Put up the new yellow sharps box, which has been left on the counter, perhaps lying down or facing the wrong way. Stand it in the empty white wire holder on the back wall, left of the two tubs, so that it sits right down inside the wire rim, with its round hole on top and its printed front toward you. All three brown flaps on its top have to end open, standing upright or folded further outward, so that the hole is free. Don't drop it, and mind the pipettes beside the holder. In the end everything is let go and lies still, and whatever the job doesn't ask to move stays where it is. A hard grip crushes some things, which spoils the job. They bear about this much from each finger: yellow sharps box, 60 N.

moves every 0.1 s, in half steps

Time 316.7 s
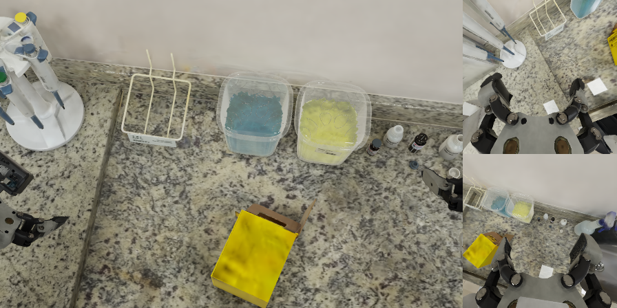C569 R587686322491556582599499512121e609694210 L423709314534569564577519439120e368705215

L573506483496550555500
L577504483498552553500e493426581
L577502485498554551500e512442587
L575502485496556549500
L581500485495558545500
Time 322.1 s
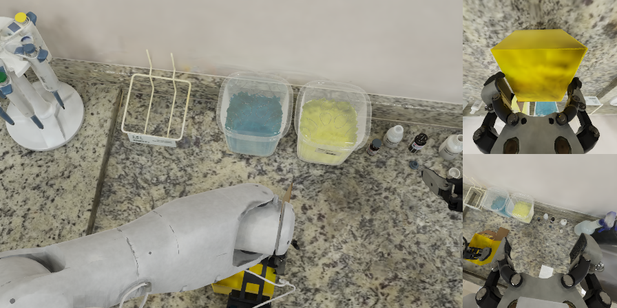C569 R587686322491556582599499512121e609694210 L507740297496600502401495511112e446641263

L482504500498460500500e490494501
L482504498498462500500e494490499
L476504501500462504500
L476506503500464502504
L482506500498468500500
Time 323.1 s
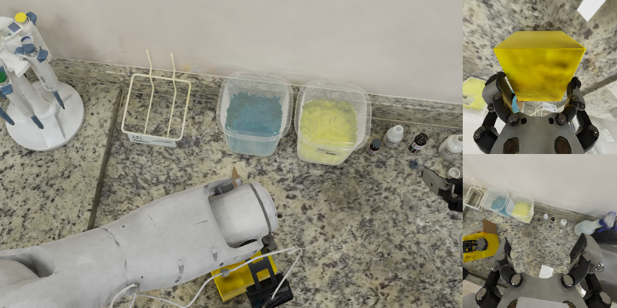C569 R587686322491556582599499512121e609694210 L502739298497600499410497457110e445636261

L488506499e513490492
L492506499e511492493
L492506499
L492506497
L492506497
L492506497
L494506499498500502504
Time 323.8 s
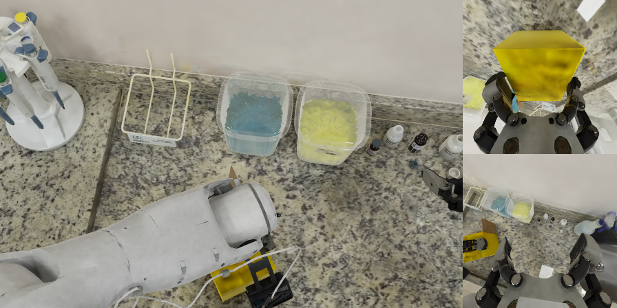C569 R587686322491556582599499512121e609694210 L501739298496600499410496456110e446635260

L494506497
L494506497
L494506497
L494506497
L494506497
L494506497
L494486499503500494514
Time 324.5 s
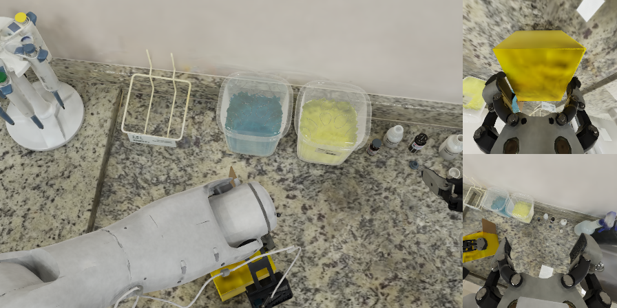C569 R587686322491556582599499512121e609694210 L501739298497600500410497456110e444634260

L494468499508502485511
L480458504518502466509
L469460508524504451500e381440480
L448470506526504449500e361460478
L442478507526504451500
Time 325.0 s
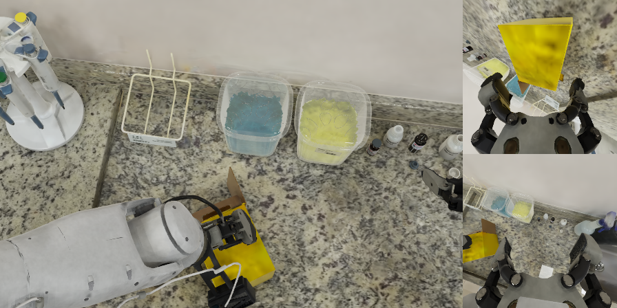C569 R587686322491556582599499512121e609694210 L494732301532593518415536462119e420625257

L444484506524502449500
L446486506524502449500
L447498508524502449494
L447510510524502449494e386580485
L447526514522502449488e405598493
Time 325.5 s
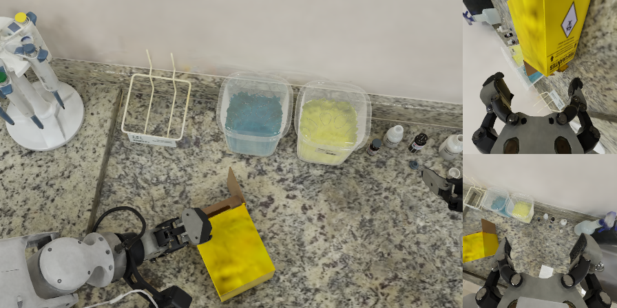C569 R587686322491556582599499512121e609694210 L482730304570562535441578481114e390637253

L452532518522500447488
L454536517520500451488
L454538517519500457488
L466530516515500472488
L479520512508500483488
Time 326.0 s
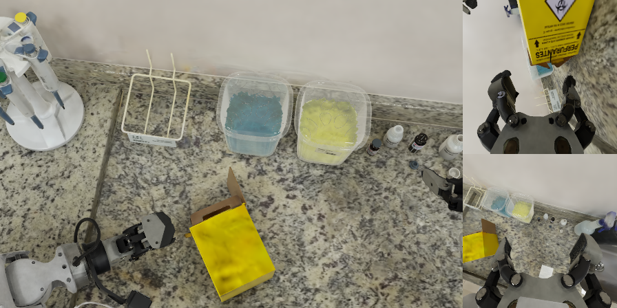C569 R587686322491556582599499512121e609694210 L472737307587526541473596497093e382657254

L493504509505500491491e485536492
L498502504502500498495e485522490
L501494506
L502494504
L500496504
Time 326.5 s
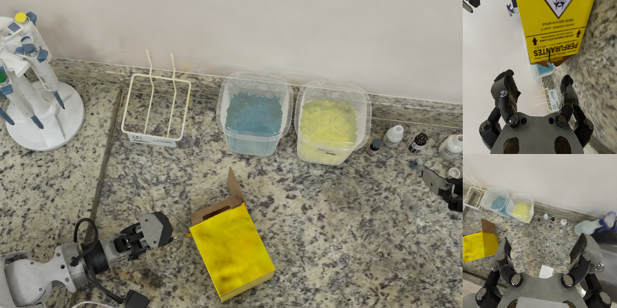C569 R587686322491556582599499512121e609694210 L472738307588524541475597498086e380662254

L500496504
L500496502
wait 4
L519498510507504487500
L539498520511510477500
L544510519510508481500e524570517
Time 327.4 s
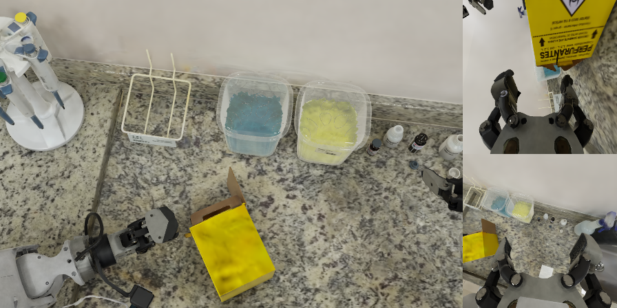C569 R587686322491556582599499512121e609694210 L477737310591512539485599504086e384667256

L540512515506504485500e513568507
L534506514505502487500
L534506512503500492500
L532504512501500494500e510540499
L527504511e501540492
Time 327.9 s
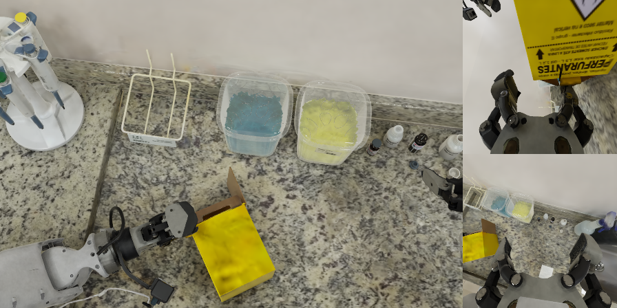C569 R587686322491556582599499512121e609694210 L486738313593503538493600507086e387678258

L515502510
L509494505506500499460
L506486501510500503460
L506480503512498503460e482512484
L506476503512500503460e480516482
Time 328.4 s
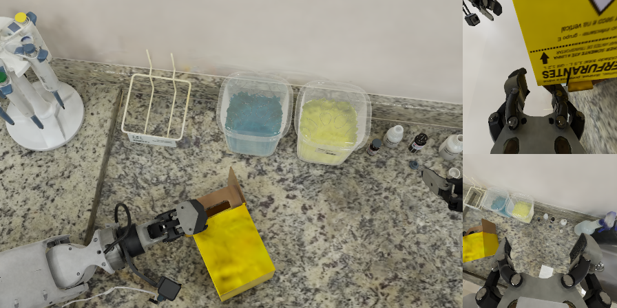C569 R587686322491556582599499512121e609694210 L488735315593502538492599515037e386680256

L500486504506498499460
L500494502502498500470
L500500500500500500488
hold
hold
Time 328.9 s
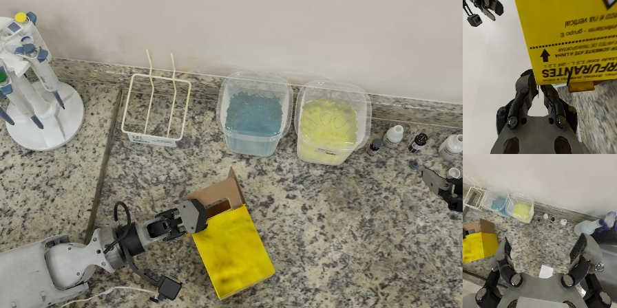C569 R587686322491556582599499512121e609694210 L488733315592501538492598516003e384681255

hold
hold
L500492496508498503499
L501482494515498508499
L504466485526496515498
L504452481537494520498e469480479
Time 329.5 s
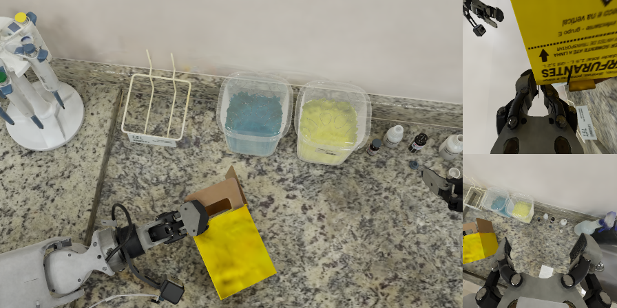C569 R587686322491556582599499512121e609694210 L489729313591503540483594531003e382679254

L504448481541492519498e467482476
L502446486541490519498
L503452490539488522498
L502454496539486522498
L498458500537482522498
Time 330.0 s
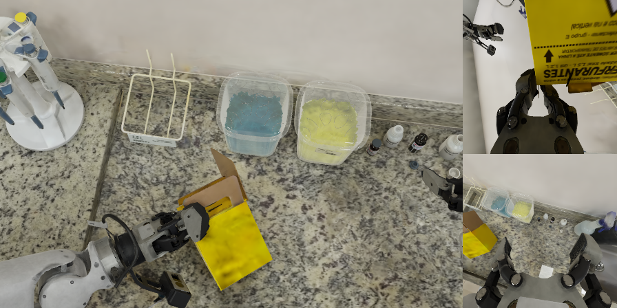C569 R587686322491556582599499512121e609694210 L489718311585505552460572557002e376673250

L496462500535482524499
L496462504533480524499
L493462511531478527499
L490462515529478527499
L488462520528476529499
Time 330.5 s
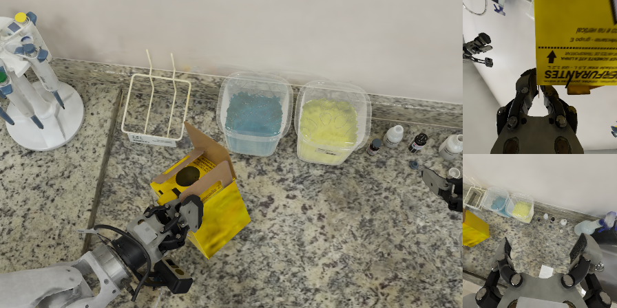C569 R587686322491556582599499512121e609694210 L486711314573508568436544563002e375669249

L487464524526474529499
L490464521526474529499e523464522
L490462521526474529499e532460529
L490464521526476529499
L490466521523478527499
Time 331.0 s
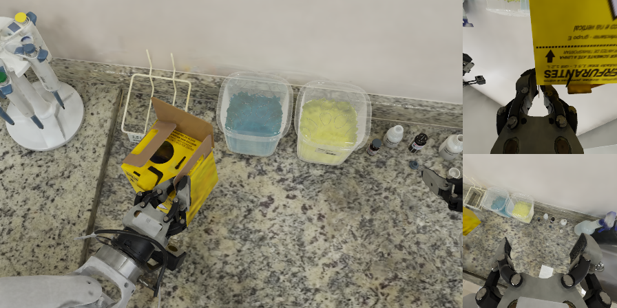C569 R587686322491556582599499512121e609694210 L481702321548508587412507548002e380662254

L492470521521478526499
L498478514516486518499e535470522
L501484508511492509499e530468517
L498490504507496505499
L500494502
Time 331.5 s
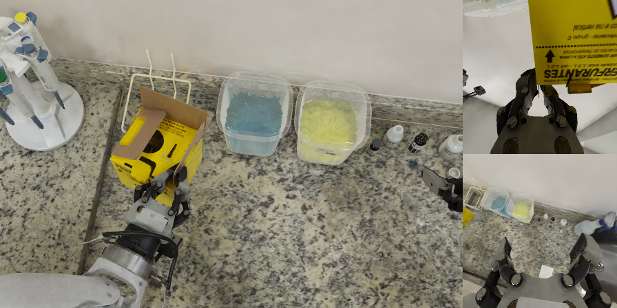C569 R587686322491556582599499512121e609694210 L480699324538505592408493539002e387657258

hold
hold
hold
L496498521500494500499
L491498541500490498499
L483498579501482494499
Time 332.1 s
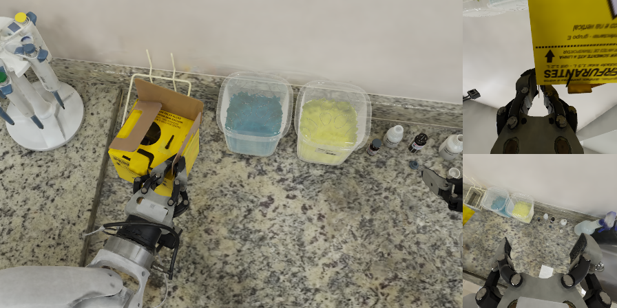C569 R587686322491556582599499512121e609694210 L479699330534505594406494534002e389658259

L478502607499476492499
L478504621501476492499e552508530
L482508621501478492499e560504529
L485512613502482496499
L490514606502488498499
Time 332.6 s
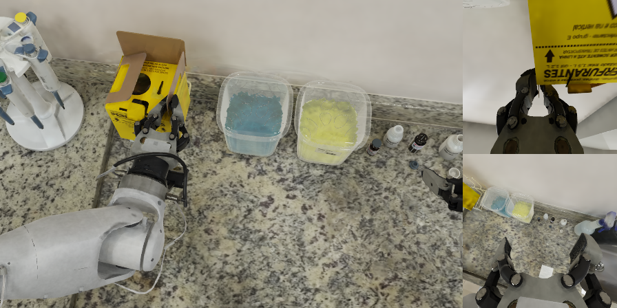C569 R587686322491556582599499512121e609694210 L475702358517504598401500517002e400661265

L493512575502492498499
L493508547502494500499
L498506520
L501500506
hold
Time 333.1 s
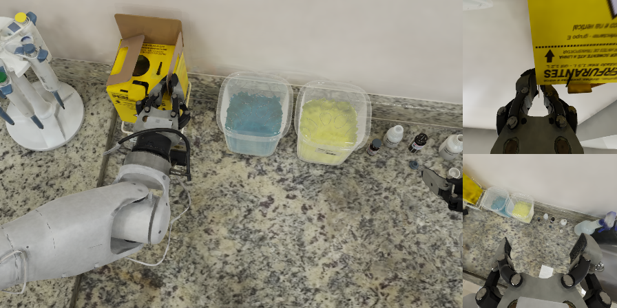C569 R587686322491556582599499512121e609694210 L474703366514503599401500514002e406663267

hold
L498512504498496500499
L497524506498492498499
L498538504498494498499
L500542502
L498542500
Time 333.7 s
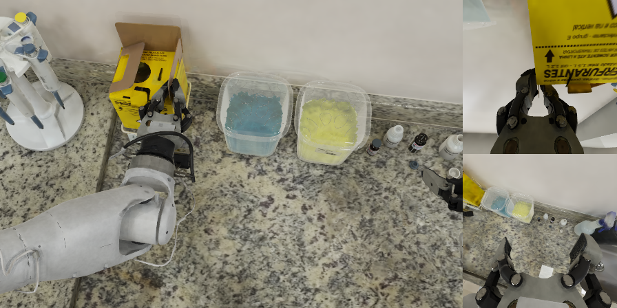C569 R587686322491556582599499512121e609694210 L474709367510505599401501510002e408667268

L498536500
L500528500e517506504
L500516500e515498504
L500510500
L498508502
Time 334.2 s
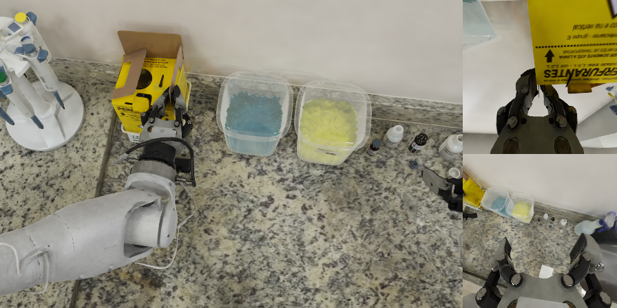C569 R587686322491556582599499512121e609694210 L473716367510505599401501510002e411670269

L500514500
L500516500
L500514500
L498514500
L500510500
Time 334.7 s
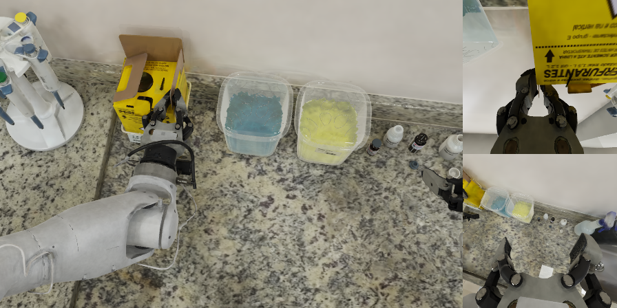C569 R587686322491556582599499512121e609694210 L474719367510505599401501510002e412671269

L500506500e508496503
L500504498e508494501
hold
hold
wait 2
L500502498500500500523
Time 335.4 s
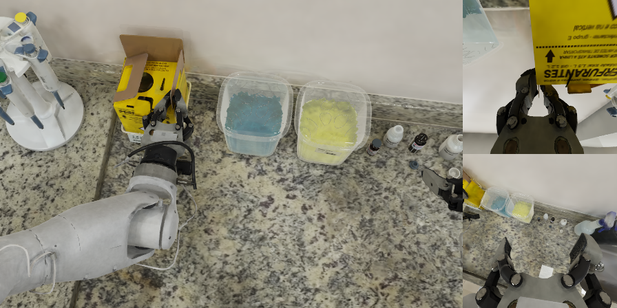C569 R587686322491556582599499512121e609694210 L474719367510504599401501510003e412671269

L500500498500500500523
L505488495498500500520
L511476493496500500506
L519470494496500500500
L526470495496500500500
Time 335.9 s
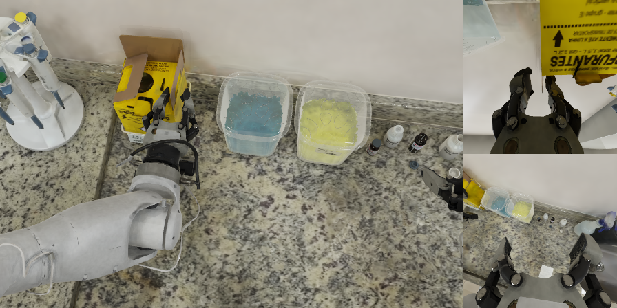C569 R587686322491556582599499512121e609694210 L476715366510507599400500510025e412667269

L530478495494502501500e519470504
L532484494494506499500e518470502
L514498496496510500525
L494512499496514500525
L481526496496516502538
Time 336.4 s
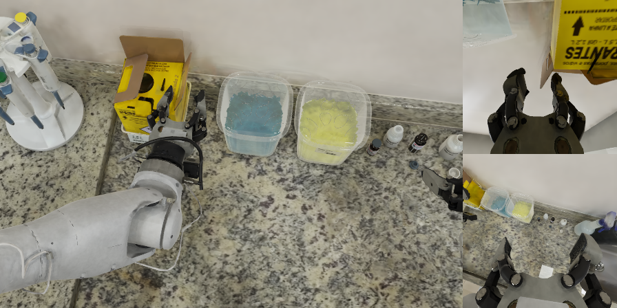C569 R587686322491556582599499512121e609694210 L480714365516511598401501516048e413663269

L479530492496518502525
L480530488496518502537
L477524491498518500525
L475514491500516500533
L471508493500514502521
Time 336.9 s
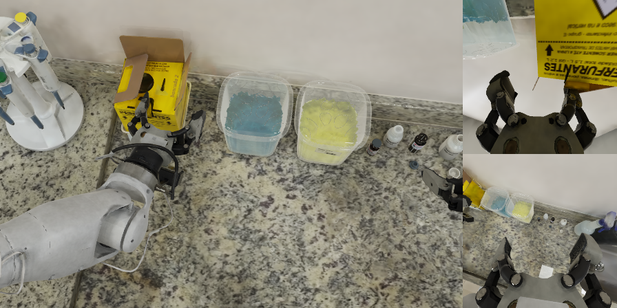C569 R587686322491556582599499512121e609694210 L475720363532512594405501532099e406661267

L470500498498510500521
L464496502498506500511
L458488505500502500506
L457486507
L470490505
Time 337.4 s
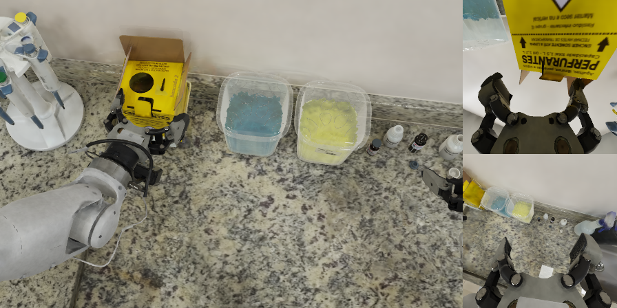C569 R587686322491556582599499512121e609694210 L465718363536512592407501537119e399658265

L476492505
L478492503
L476490503
L482490502
L490494501
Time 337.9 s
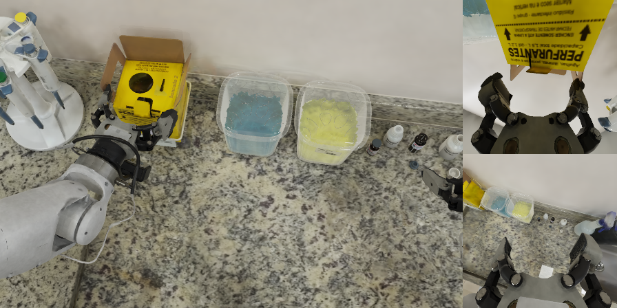C569 R587686322491556582599499512121e609694210 L461716364536512592407501537119e396657263

L490496501
L490498501
L486498502
L486498502
L486498502
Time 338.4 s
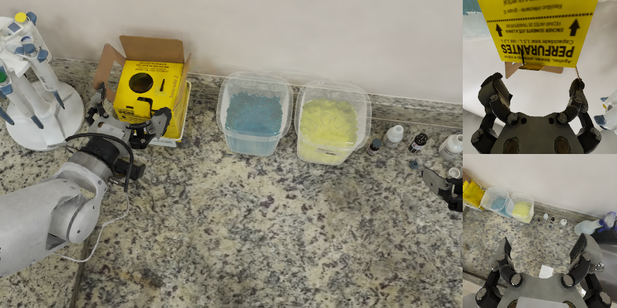C569 R587686322491556582599499512121e609694210 L458715365536512592407501537119e395656262

L492498501
hold
hold
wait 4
L503492471
L505482443
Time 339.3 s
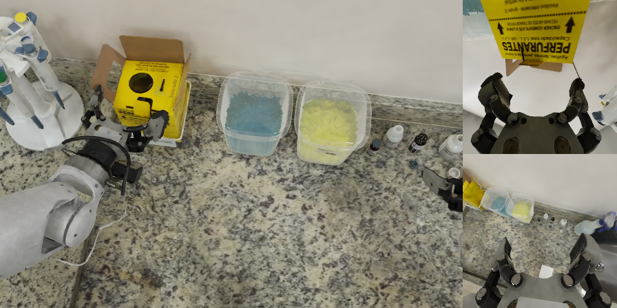C569 R587686322491556582599499512121e609694210 L457714361536513592407501536119e392654261

L506478435
L503472435
L497468436
L495468442
L498478464
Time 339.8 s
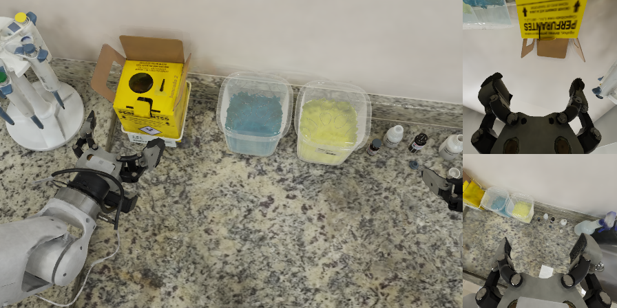C569 R587686322491556582599499512121e609694210 L457708346536513592407501537119e384649254

L497482470
L497482470
L497484472
L499486476
L498488482
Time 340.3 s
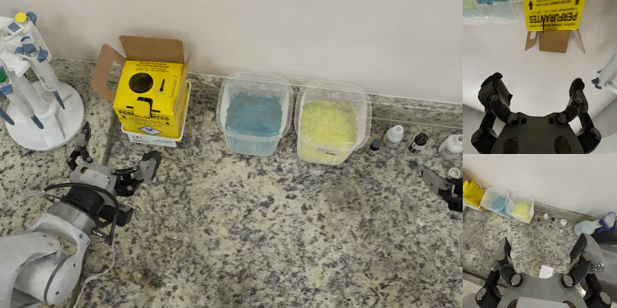C569 R587686322491556582599499512121e609694210 L456705340536513592407501537119e381647251

L498490486
L497492488
L499492488
L499492488
L499494488
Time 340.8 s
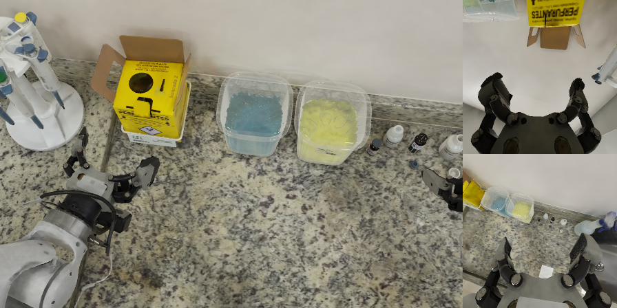C569 R587686322491556582599499512121e609694210 L456703337537512592407501537119e379646248

L499496492
hold
hold
hold
hold
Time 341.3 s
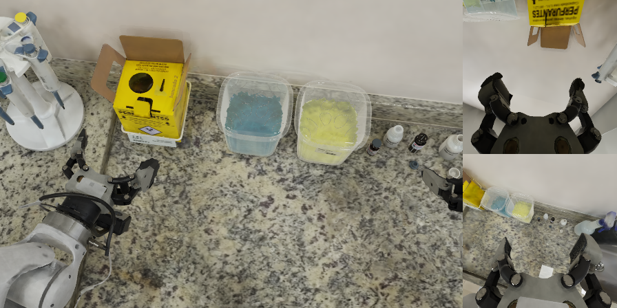C569 R587686322491556582599499512121e609694210 L456702336537512592407501537119e378645248

hold
hold
hold
hold
hold
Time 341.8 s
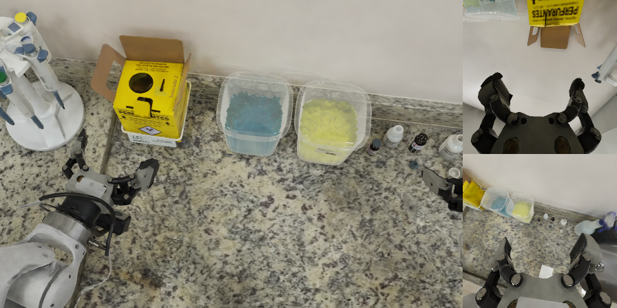C569 R587686322491556582599499512121e609694210 L456702336537513592407501537119e378645248

hold
hold
hold
hold
hold
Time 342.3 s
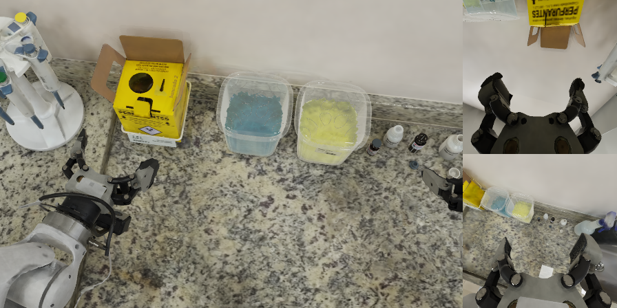C569 R587686322491556582599499512121e609694210 L456702336537513592407501537119e378645248

done
